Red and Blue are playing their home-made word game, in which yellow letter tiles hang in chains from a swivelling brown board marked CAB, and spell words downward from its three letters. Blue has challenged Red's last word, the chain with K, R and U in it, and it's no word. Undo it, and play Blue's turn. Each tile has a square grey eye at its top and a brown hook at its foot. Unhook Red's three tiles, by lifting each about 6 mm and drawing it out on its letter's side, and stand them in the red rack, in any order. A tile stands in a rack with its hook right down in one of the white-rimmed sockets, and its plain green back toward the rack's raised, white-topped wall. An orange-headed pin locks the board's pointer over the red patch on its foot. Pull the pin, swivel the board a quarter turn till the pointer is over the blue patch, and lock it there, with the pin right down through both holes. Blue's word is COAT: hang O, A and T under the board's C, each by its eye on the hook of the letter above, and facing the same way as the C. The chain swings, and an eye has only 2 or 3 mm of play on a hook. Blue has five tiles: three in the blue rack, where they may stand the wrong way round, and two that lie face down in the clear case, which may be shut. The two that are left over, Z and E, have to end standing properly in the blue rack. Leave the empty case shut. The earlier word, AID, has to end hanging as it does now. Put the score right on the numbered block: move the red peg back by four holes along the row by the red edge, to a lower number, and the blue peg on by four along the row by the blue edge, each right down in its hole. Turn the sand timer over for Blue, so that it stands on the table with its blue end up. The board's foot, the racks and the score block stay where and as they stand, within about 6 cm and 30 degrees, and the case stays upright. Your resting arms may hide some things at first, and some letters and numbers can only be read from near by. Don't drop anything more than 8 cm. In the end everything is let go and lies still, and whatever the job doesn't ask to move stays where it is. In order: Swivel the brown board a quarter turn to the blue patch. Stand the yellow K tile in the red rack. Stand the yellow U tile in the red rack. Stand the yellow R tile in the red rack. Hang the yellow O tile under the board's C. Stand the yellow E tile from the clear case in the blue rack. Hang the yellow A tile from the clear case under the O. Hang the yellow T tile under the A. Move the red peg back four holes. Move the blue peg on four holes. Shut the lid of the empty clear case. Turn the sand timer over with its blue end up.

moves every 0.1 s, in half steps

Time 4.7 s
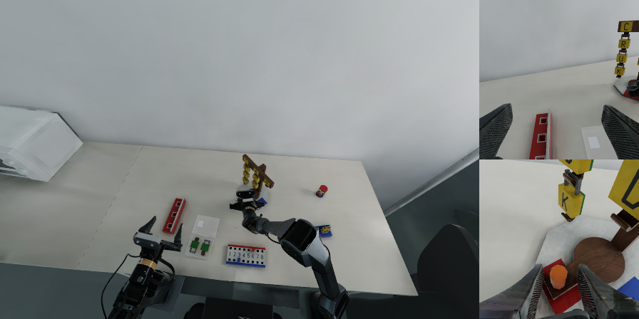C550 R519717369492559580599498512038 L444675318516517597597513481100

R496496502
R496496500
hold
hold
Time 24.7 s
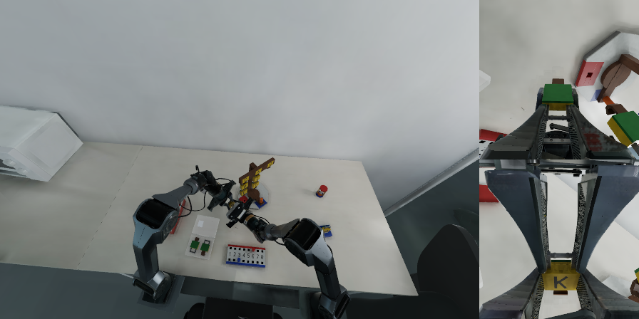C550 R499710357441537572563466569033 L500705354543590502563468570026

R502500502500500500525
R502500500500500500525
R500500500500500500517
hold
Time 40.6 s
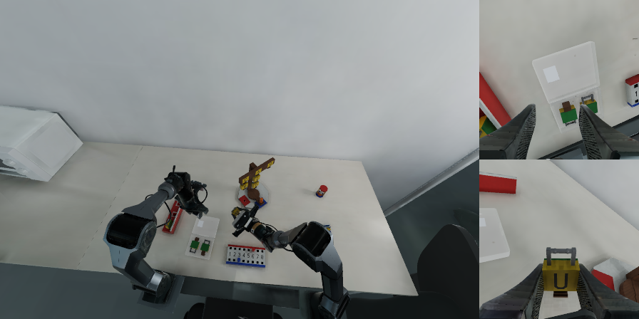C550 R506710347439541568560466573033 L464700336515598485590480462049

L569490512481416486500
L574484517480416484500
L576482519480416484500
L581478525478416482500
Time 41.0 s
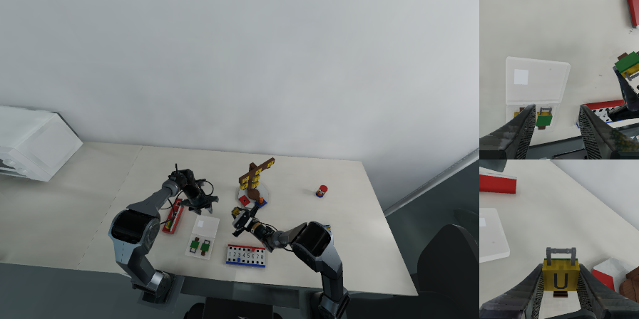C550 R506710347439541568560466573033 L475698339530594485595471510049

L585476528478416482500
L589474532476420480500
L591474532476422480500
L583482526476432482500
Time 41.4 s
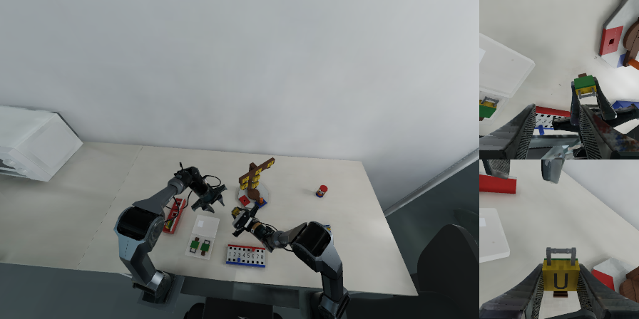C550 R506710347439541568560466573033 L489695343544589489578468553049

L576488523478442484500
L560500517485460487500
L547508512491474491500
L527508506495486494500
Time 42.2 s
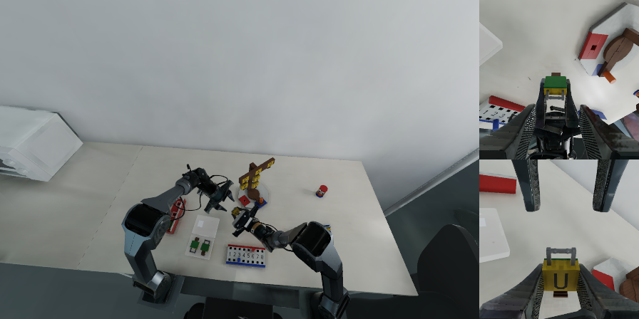C550 R506710347439541568560466573033 L499696347552585493561469573049

hold
hold
L504512498498500496500
L506524497495500490500
L512532495495500490500
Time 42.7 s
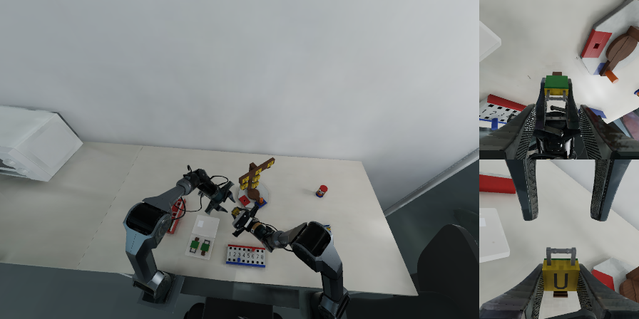C550 R506710347439541568560466573033 L501698346554584491560469574049

L516534495497500492500
L516530497
L516528499
L518524496
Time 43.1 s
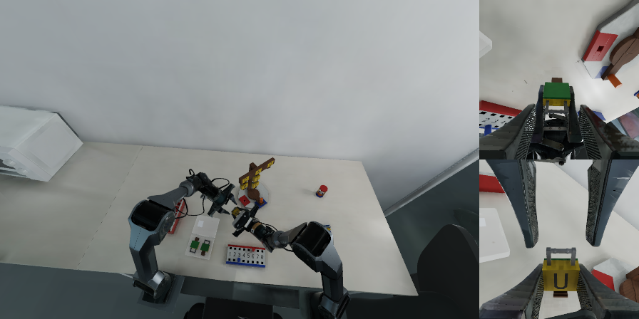C550 R506710347439541568560466573033 L503703346556583492558468575049

L516522495
L510514495
L504508498
L500504498
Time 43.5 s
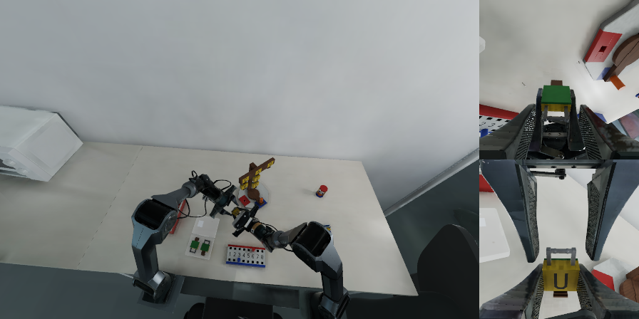C550 R506710347439541568560466573033 L505705346556583492558468575049

hold
hold
hold
hold
hold
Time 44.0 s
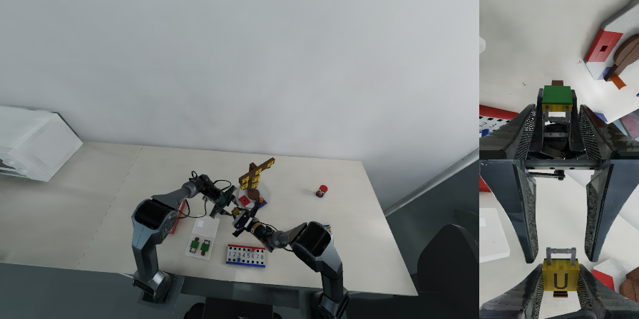C550 R506710347439541568560466573033 L504705345556582491558468575049

hold
hold
L500500500500500500467
L500500500500500500467
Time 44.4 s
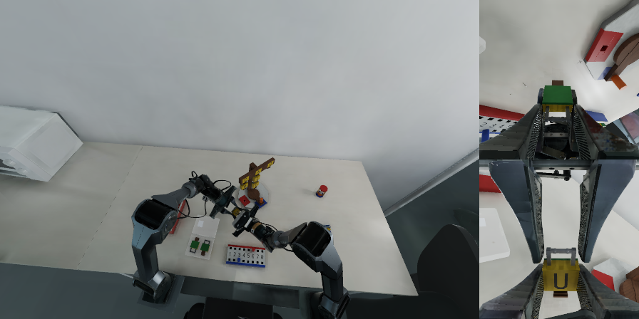C550 R506710347439541568560466573033 L504705345556582491559468575031

L500500500500500500480
L500500500500500500492
L500500500500500500492
L500500500500500500492
R500500500500500500525
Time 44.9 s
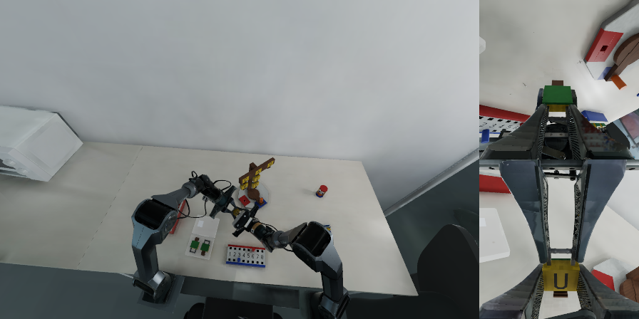C550 R506710347439541568560466573037 L504705345556582491559468575025

R498500500500500500525
R500500500500500500517
hold
hold
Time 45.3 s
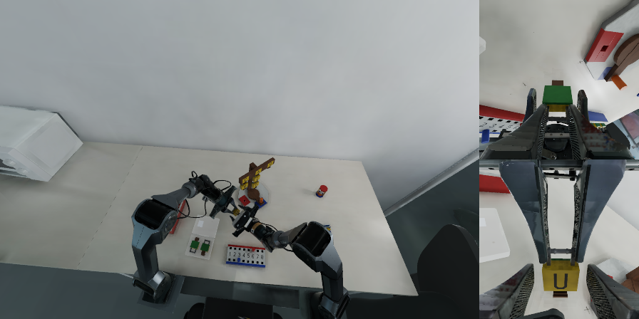C550 R506710347439541568560466573057 L504705345556582491559468575025

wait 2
R513492487
R523486472
R540470458500500502500
R548456453503502506500
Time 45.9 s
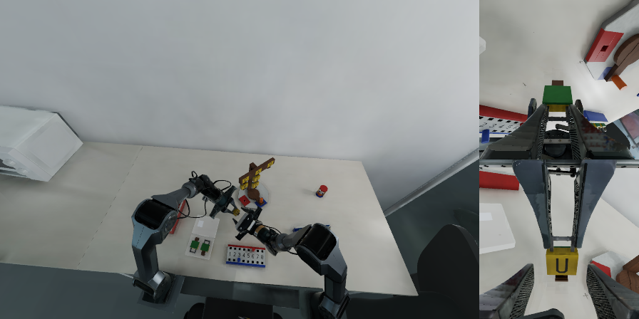C550 R510709343440542568559467573057 L504705345556582491559468575025

R542420496504510522500 L481504508504510504490
R532394539504518538500 L461508514509518507490
R536380567500520548500 L420508524517540514490
R547380576499518550500 L384506531526556522490
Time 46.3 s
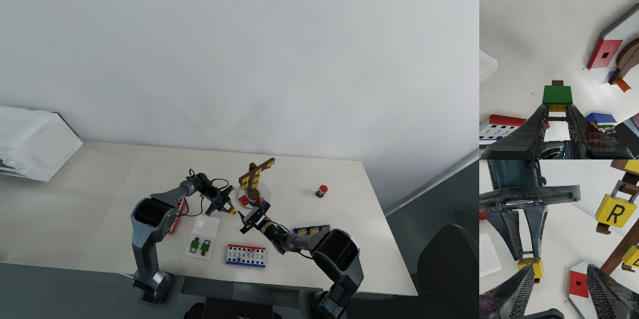C550 R516694348440530574572478566057 L498706348552585490568466565025

R542398566496512547500 L360498531533568527490
R533414557494510543500 L350490526535574531490
R514446543495506529500 L351478518535576531490
R499468534498504518500 L355466514535576533490
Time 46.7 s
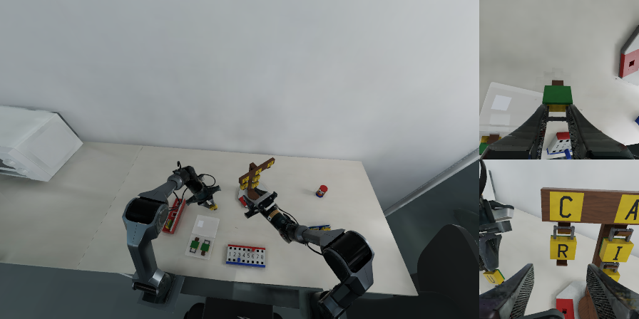C550 R521682357440519578579496561057 L475706351534593489591469528025

R496484518499500508500 L364460509533578533490
R497494510 L370460504529578533490
R500500504 L381462499525580532490
L391464494521580532490
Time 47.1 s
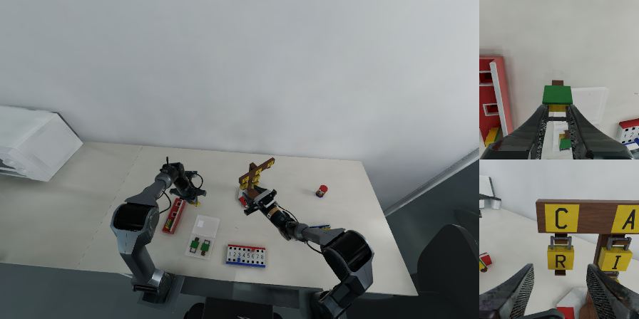C550 R521680359440517578579498562057 L455701352516599494597483482025

R500502502 L405470491515582531490
L412476486509582531490
L424482483503582530490
L432488482499582528490
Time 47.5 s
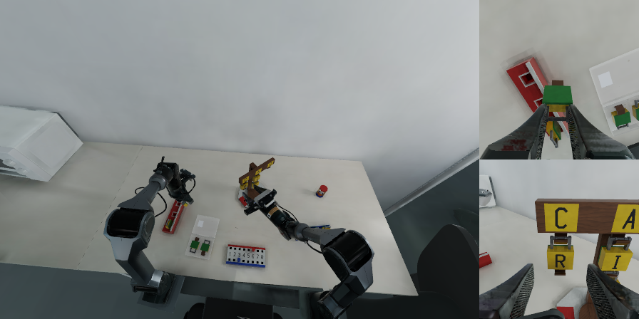C550 R521680359440518578579498562057 L443699351500600497580498440025

L442494483494584525490
L450498485490584523490
L459502486486584521490
L463506487484584520490
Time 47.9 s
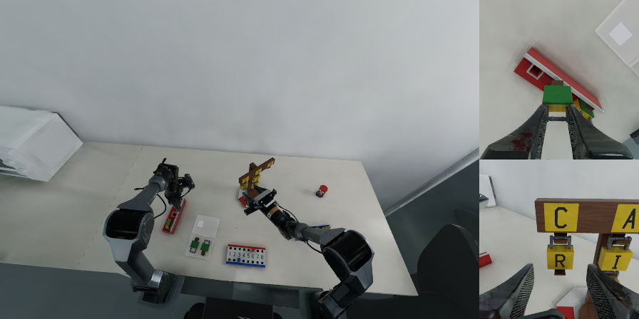C550 R521681359439518578579498562057 L436699349488599495545501411025

L471512487480582518490
L477518486477582516490
L483522488477572514490
L485522489479564512490
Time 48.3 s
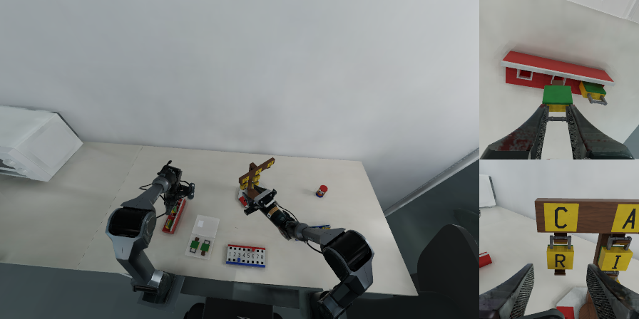C550 R521681359439518578579498562057 L433702347479597491504491400025

L487516495483548510490
L490512497487538507490
L492506499493522507490
L494502499496512504490
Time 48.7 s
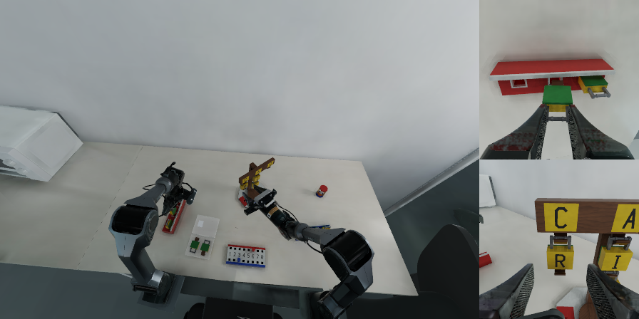C550 R521681359439518578579498562057 L432704347476596489486485402025

L494500499498506504490
L494500499
L494500499
L494500501
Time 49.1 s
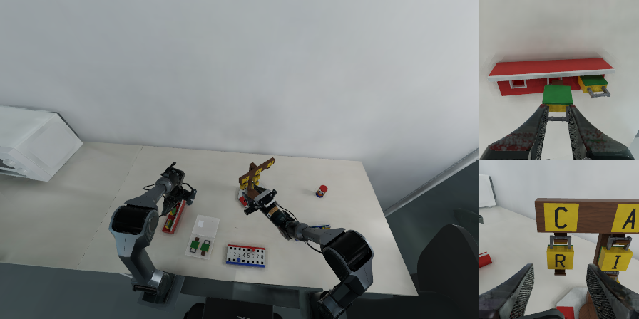C550 R521681359439518578579498562057 L432704346475596489485485402025

L494500501
hold
hold
hold
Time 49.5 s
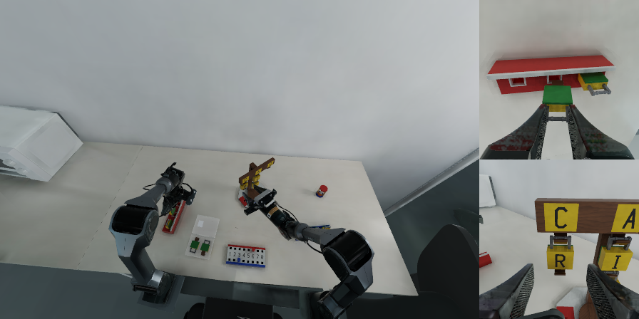C550 R521681359439518578579498562057 L431704347474596489484484403025

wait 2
L502512500500498502490
L502522500
L500524500
L500520500
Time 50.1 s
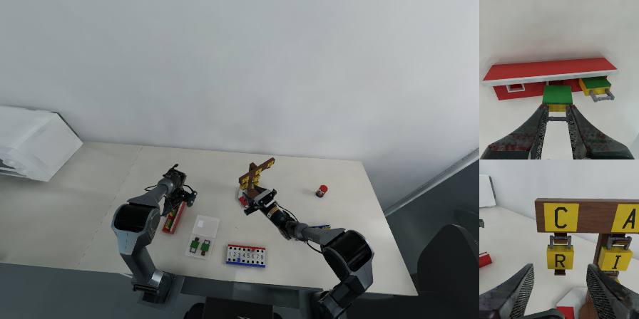C550 R521681359439518578579498562057 L432707346473596488484483403025

L500510504
L501506508
L501506508504496500490
L501508510506496499490
L498512502516496497490
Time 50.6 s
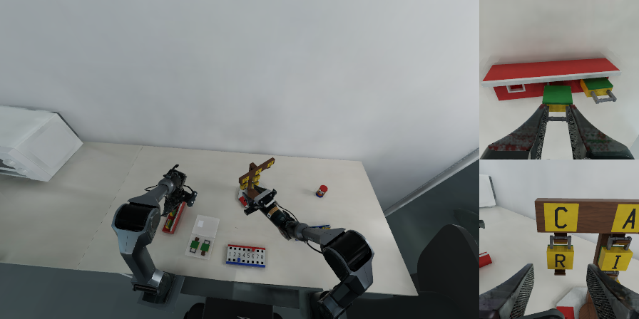C550 R521681359439518578579498562057 L432707346473596489484485402025

L495514494526496496490
L497514494522496496490
L498514500514496497490
L498516502506496497490
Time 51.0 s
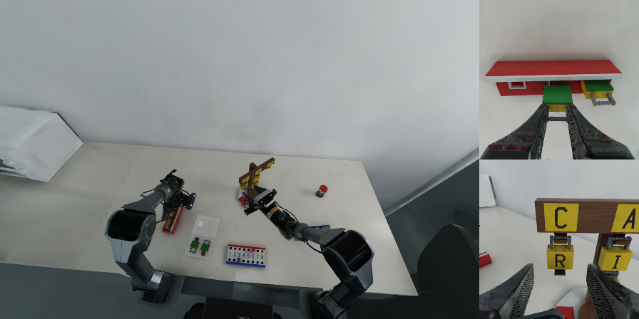C550 R521681359439518578579498562057 L431707345474596498484494401025

L498516502
L500516504
L500516504
L500516504
L498516504
L498516504
L498516504
L500516504
L500516504
L500516504
L500508504
L500500504
L500492504
L498486504
L498486504
L501488506
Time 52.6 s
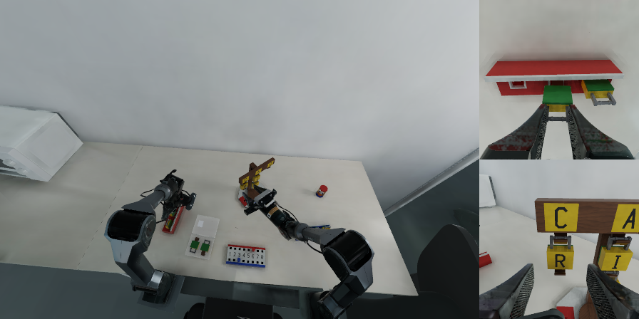C550 R521681359439518578579498562057 L431707345474596498484494401025

L500488504
L500488504
L500488504
L500488504
L500490502
L500494500
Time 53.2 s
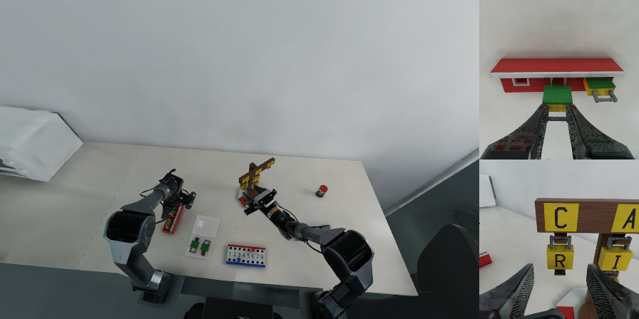C550 R521681359439518578579498562057 L431706346474597500485495401025

hold
hold
hold
hold
L502504502490500503490
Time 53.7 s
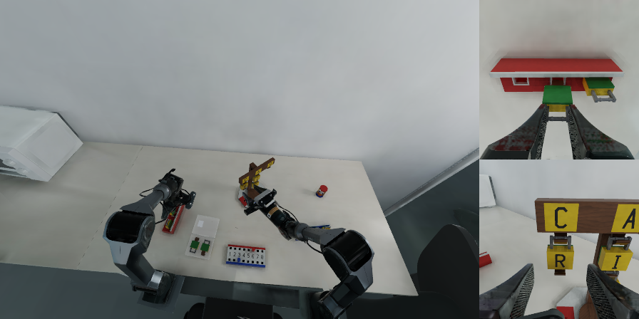C550 R521681359439518578579498562057 L431705346474597499485495401025

L504508504480500504490
L502514502478500504490
L502520496480502504490
L502520496488502501490
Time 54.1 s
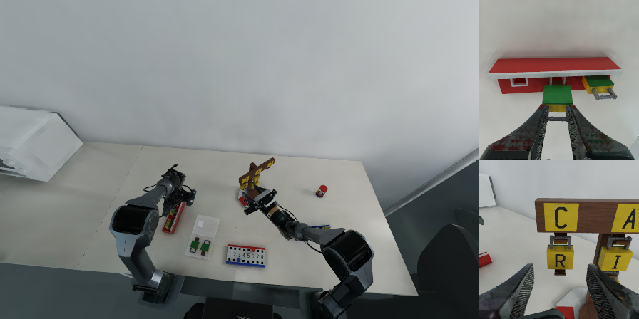C550 R521681359439518578579498562057 L431706347473596491487487402025

L502516498492502501490
L504514502
L504512504
L502512502500502500490
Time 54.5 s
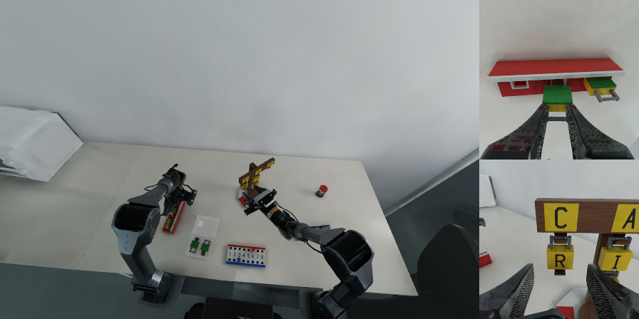C550 R521681359439518578579498562057 L431707348473596490486486402025

L502512500502502500490
L499516494512502499490
L499518488520502498490
L499514492518500498490
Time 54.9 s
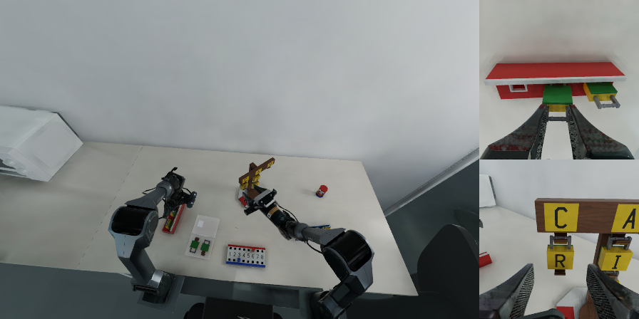C550 R521681359439518578579498562057 L432708346475597495486492401025

L498508496510500499490
L498504500
L498504500
L498504500
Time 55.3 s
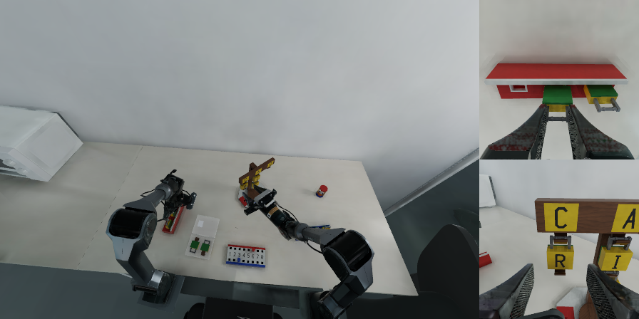C550 R521681359439518578579498562057 L432709346475597498487494401025

L498506500
L498504500
hold
hold
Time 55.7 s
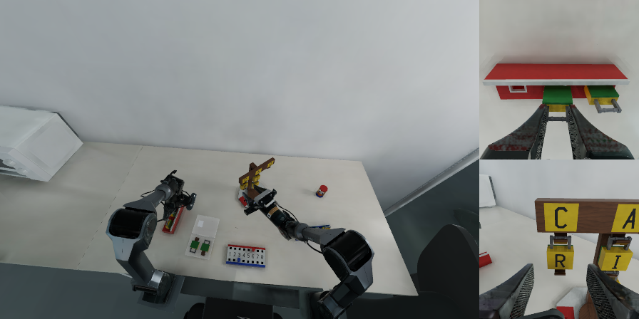C550 R521681359439518578579498562057 L431709346475597498486495401025

hold
hold
R489504511502502500500
R478506522
R471508531
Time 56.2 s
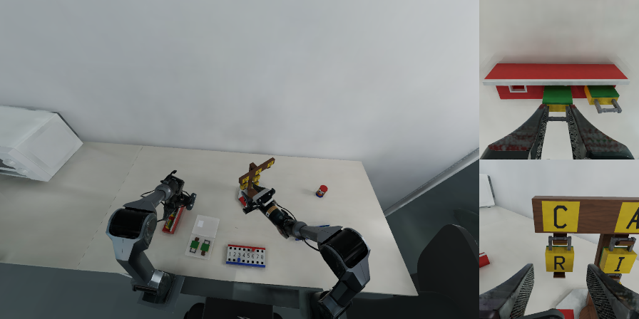C550 R519681361440517578579498561057 L431709346475597498486495401025

R471504535
R475506530
R478506524
R485504513
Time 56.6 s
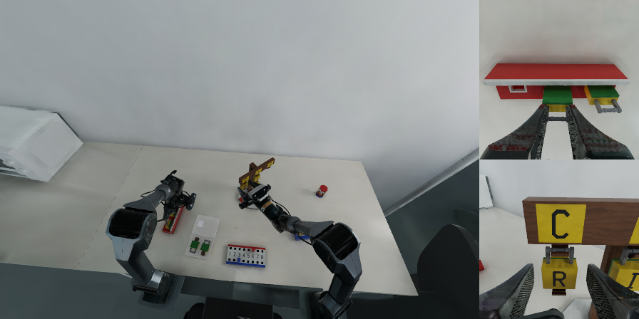C550 R515682367440517578579498561057 L431709346475597498486495401025

R492502505
hold
hold
hold
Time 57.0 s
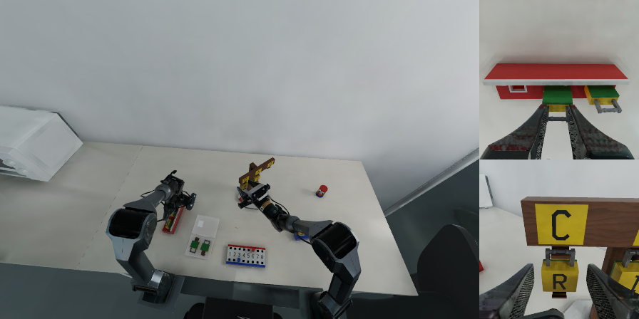C550 R515682367440517578579498561057 L431709346475597498486495401025

R498502500500502500467
R498500500500502500467
R498500500500502500480
R500500500500500502492
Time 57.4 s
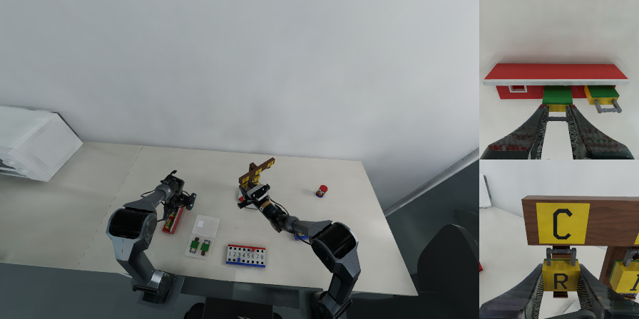C550 R515683367441517579580498560033 L431709346475597498486495401025

R500500500500500502492
R500500500500500500492
R502496502
R504492502
R504488504
R504486502
R504486502
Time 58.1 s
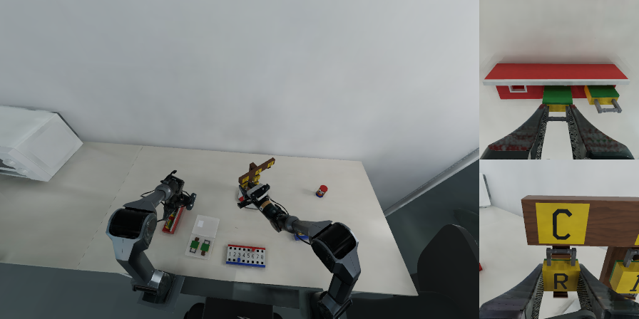C550 R514683367441518579580498560033 L431709346475597498486495401025

R504486500
R506486495
R509488493
R513488487
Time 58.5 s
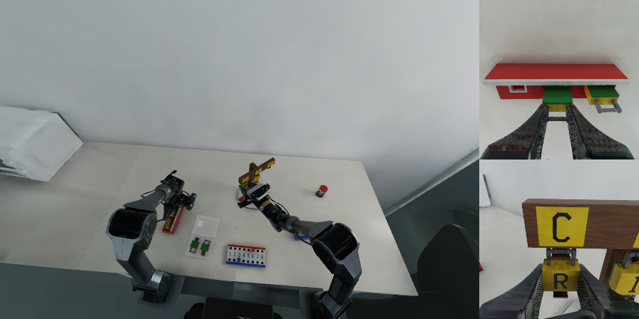C550 R515682367441518579580498560033 L431709346475597498486495401025

R516490482
R518490480
R520488478
R516492482
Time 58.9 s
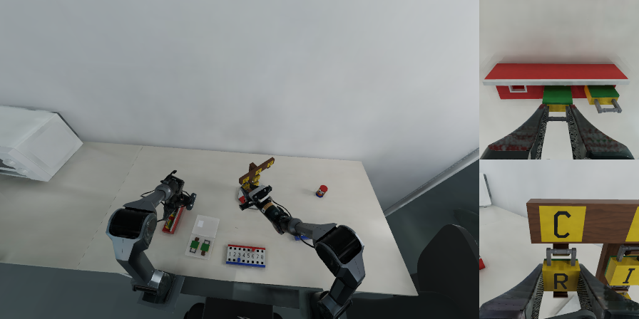C550 R517682364441519579580498560033 L431709346475597498486495401025

R511492489
R508488495
R508486497
R508488497
